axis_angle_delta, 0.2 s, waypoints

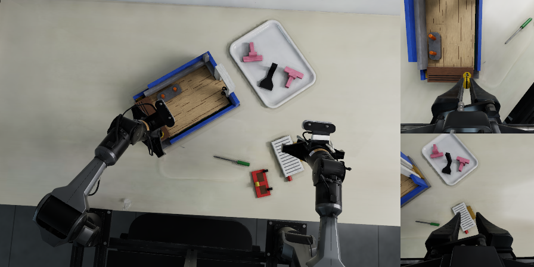R 285 -318 164, 42 0 -91, -4 -100 -2, 35. L 296 116 109, 15 -22 -96, -83 -56 0, 14. Camera 127 -26 1315, 14 1 -99, 7 -100 0

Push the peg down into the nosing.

right position: -0.5 -0.2 -0.8; rotation: -0.60 0.60 0.53 2.0; gripper: 3.5
left position: -0.1 -0.2 0.0; rotation: -0.64 0.69 0.35 0.5; gripper: 0.0
